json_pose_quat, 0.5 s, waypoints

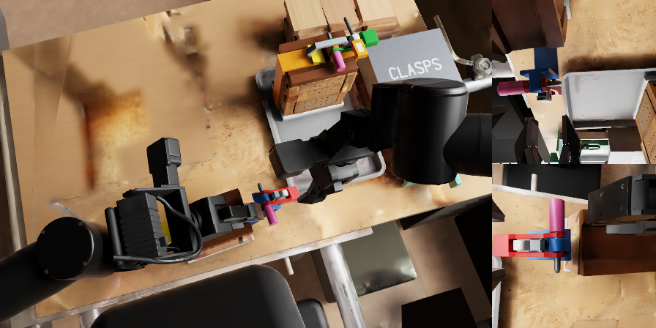R 308 -193 132, -3 39 -92, 100 7 0, 42. L 274 -84 156, 3 -69 -72, -5 -72 69, 40. Camera 118 -40 932, 30 -8 -95, -27 -96 0
{"right": {"position": [0.308, -0.193, 0.132], "rotation": [0.145, -0.667, -0.718, -0.136], "gripper": 0.042}, "left": {"position": [0.274, -0.084, 0.156], "rotation": [0.372, 0.928, -0.019, 0.025], "gripper": 0.040}}

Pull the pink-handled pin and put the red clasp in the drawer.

{"left": {"position": [0.266, -0.091, 0.155], "rotation": [0.384, 0.923, 0.033, 0.013], "gripper": 0.032}}
